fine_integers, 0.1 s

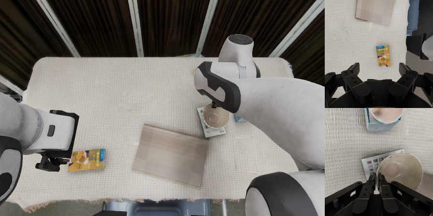R 571 -229 93, -23 -1 -97, -97 -5 23, 6. L 336 248 329, 3 1 -100, -100 0 -3, 85. Camera 260 -22 842, 35 2 -94, 5 -100 -1
57127,-22925,9350,21472,-20501,-2393,586,33639,24838,32947,-21967,22051,-210,8490

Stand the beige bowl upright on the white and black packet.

57203,-23018,7426,21489,-20490,-2382,30,33639,24837,32947,-21967,22051,-210,8491
